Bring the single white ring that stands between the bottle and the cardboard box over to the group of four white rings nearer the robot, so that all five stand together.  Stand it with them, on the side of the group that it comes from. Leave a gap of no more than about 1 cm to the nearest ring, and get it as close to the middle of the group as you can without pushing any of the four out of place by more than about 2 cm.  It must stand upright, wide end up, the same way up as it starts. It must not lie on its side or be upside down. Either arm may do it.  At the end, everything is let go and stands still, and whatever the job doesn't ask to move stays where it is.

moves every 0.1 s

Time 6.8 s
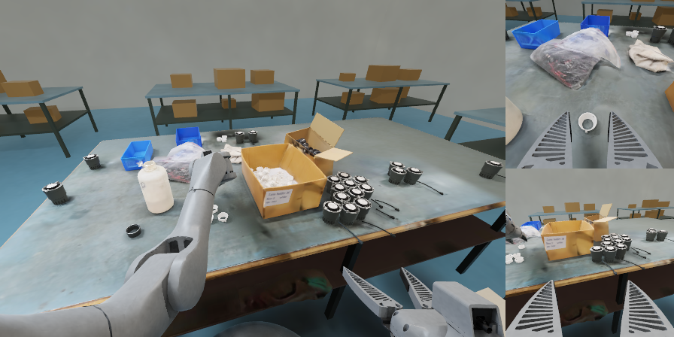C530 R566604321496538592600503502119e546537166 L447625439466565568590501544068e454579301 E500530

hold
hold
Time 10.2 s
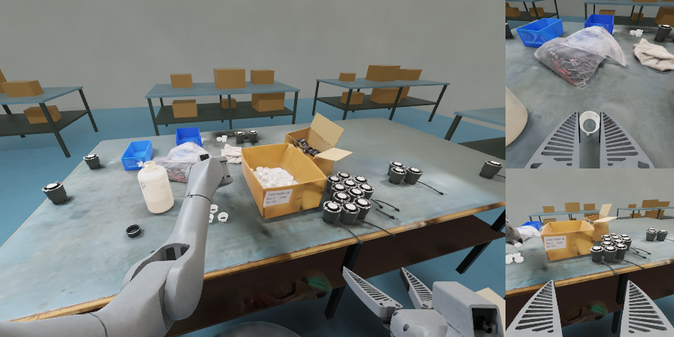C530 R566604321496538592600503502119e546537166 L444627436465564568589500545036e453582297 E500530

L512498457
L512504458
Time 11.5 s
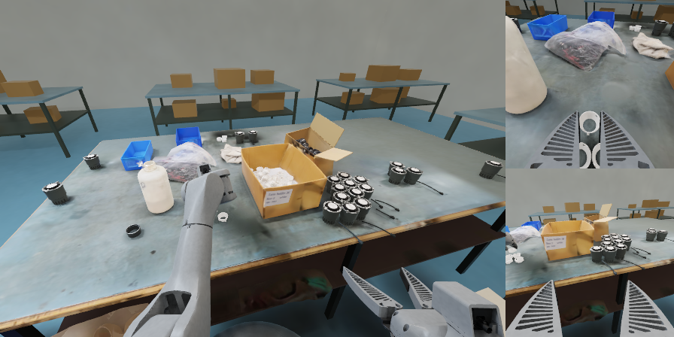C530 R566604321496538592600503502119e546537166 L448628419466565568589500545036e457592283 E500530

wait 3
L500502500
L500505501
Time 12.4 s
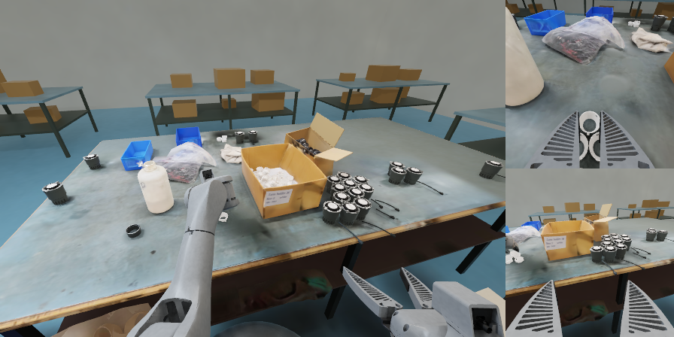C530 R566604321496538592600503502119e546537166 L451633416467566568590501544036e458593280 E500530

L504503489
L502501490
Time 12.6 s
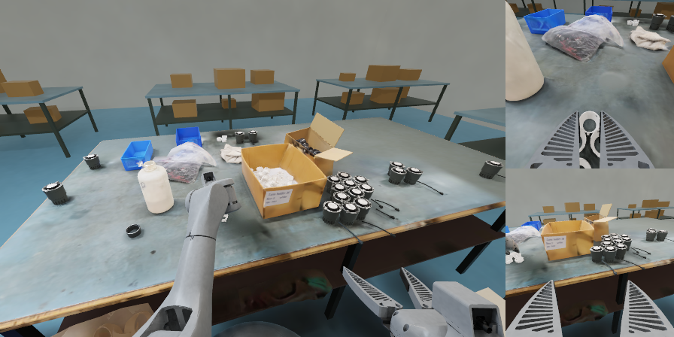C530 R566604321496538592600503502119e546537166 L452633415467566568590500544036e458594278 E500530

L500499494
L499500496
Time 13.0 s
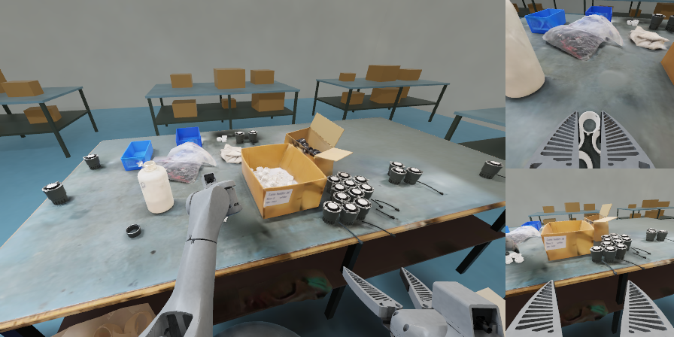C530 R566604321496538592600503502119e546537166 L453633413467566568590500544038e459594277 E500530

L497500500500499501506
L497500500
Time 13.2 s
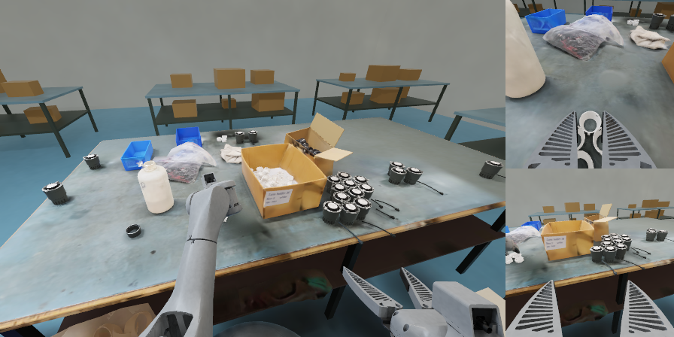C530 R566604321496538592600503502119e546537166 L452633413466566568590501544044e459594277 E500530

L497499500
L498499501
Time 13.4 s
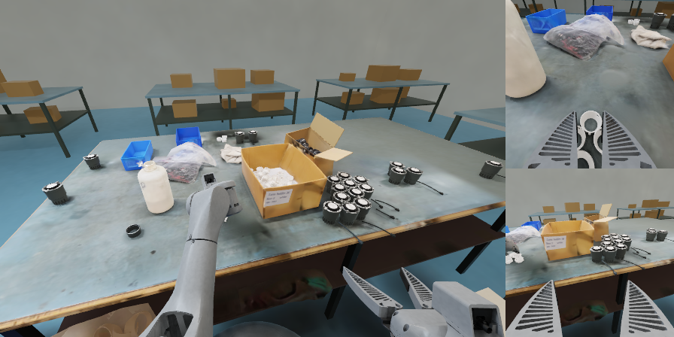C530 R566604321496538592600503502119e546537166 L452634413466566567590501544044e459594277 E500530

hold
hold
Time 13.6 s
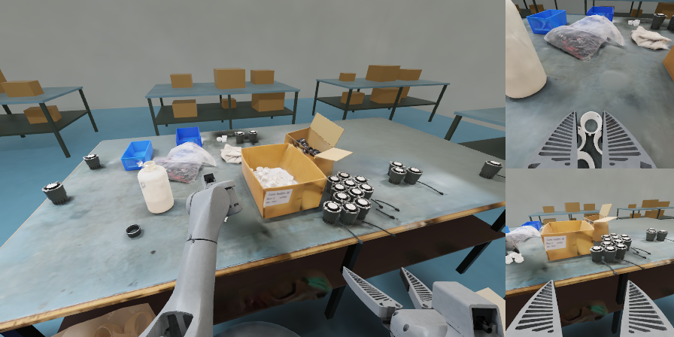C530 R566604321496538592600503502119e546537166 L452633413466565568590501544044e459594277 E500530

hold
L500494500501500500500
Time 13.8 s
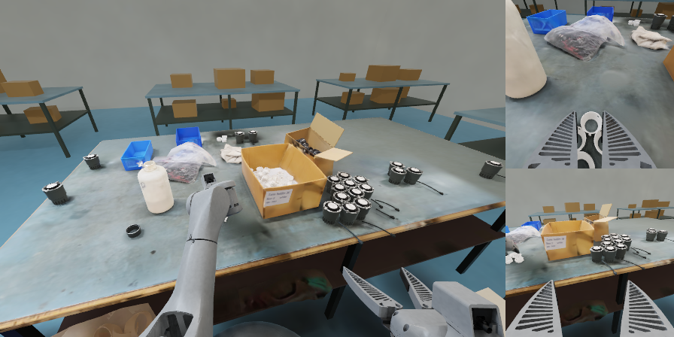C530 R566604321496538592600503502119e546537166 L452633413466565568590501544044e459594277 E500530

L501488499502501500500
L503473495505501502525
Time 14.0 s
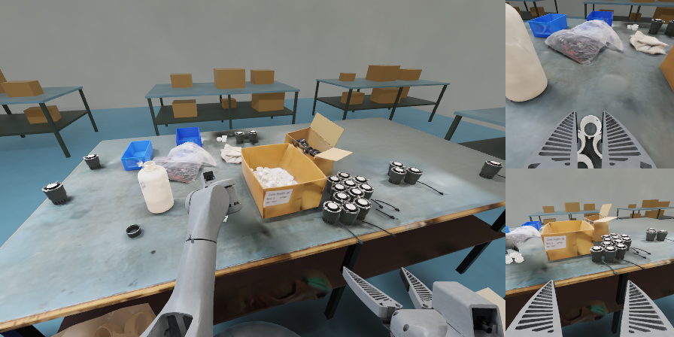C530 R566604321496538592600503502119e546537166 L452629413466563570590500544049e459595276 E500530

L504463491506500503525
L505462486506500504530
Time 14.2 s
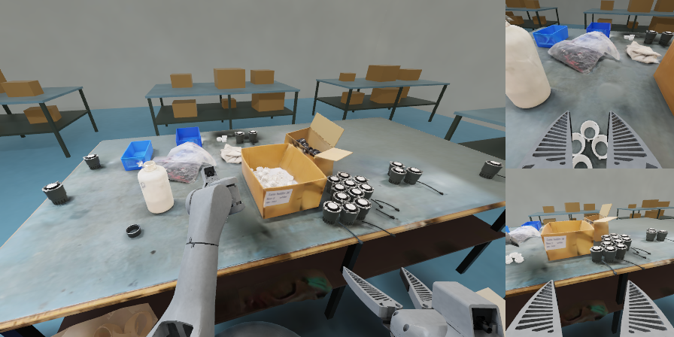C530 R566604321496538592600503502119e546537166 L453620411464559573590500544070e460595274 E500530

L507465483507500504518
L506478485505500503510
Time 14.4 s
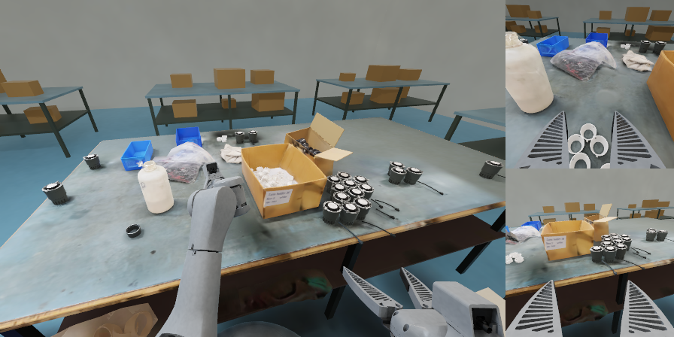C530 R566604321496538592600503502119e546537166 L456614408463554575590500544082e461596271 E500530

L501489489503500502500
L499495494
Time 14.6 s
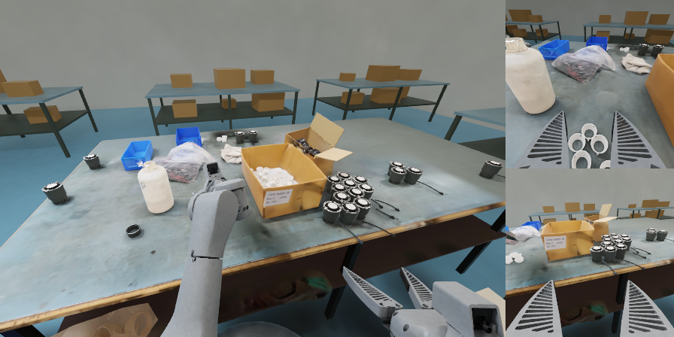C530 R566604321496538592600503502119e546537166 L456612407463553576590501544083e461597269 E500530

L499499497e504500496
L499500499e505500498
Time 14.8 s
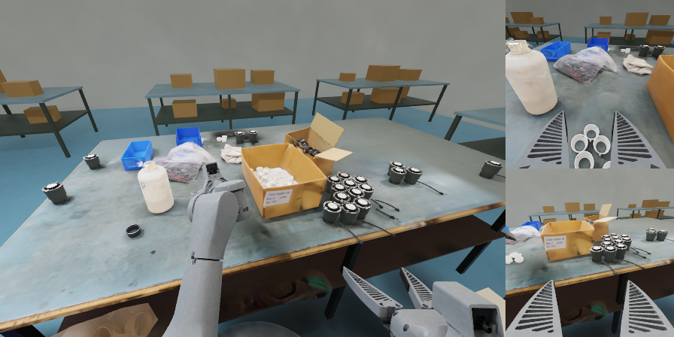C530 R566604321496538592600503502119e546537166 L455611406462552576590501544083e461597268 E500530

L502501500
hold
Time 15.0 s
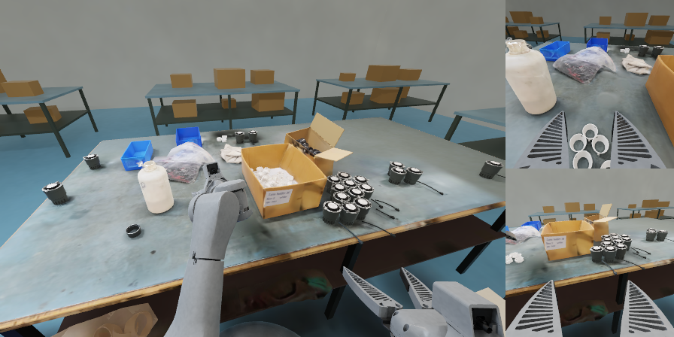C530 R566604321496538592600503502119e546537166 L456611406462552577590501544083e462597268 E500530

hold
hold
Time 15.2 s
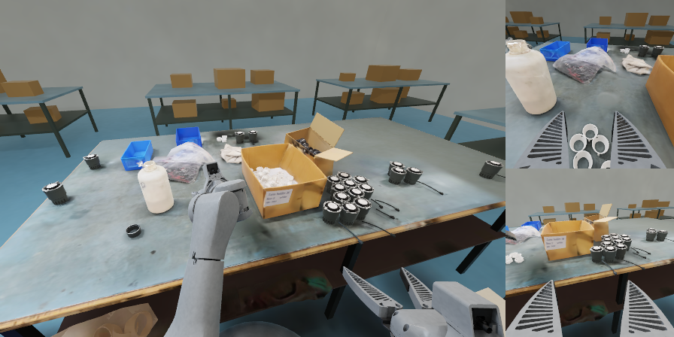C530 R566604321496538592600503502119e546537166 L456611406462552577590501544083e462597268 E500530

hold
hold
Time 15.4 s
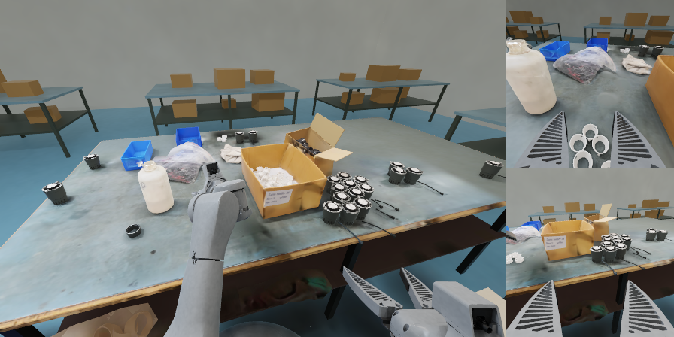C530 R566604321496538592600503502119e546537166 L455611406462552577590501544083e462597268 E500530

hold
hold
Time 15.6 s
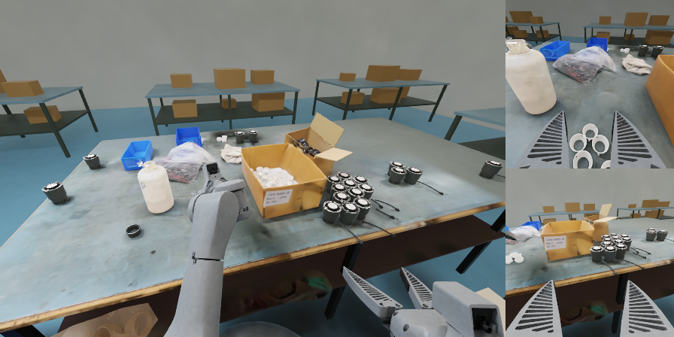C530 R566604321496538592600503502119e546537166 L456611406462552577590501544083e462597268 E500530

hold
hold
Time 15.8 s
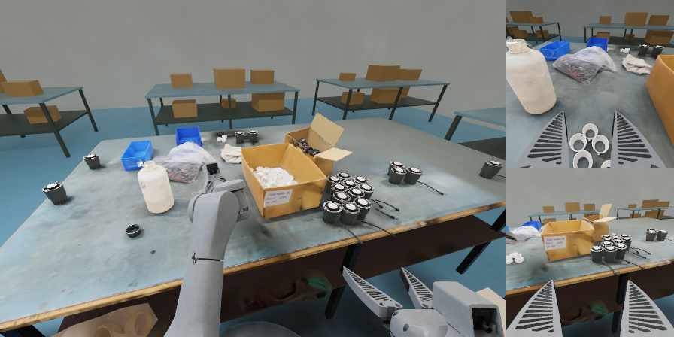C530 R566604321496538592600503502119e546537166 L456612406462552577590501544083e462597268 E500530

hold
hold
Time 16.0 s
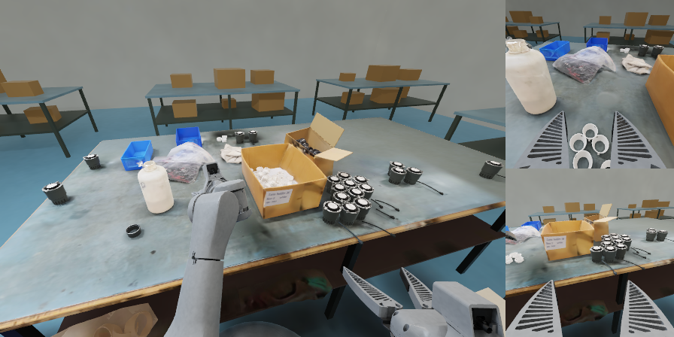C530 R566604321496538592600503502119e546537166 L456612406462552577590501544083e462597268 E500530

done
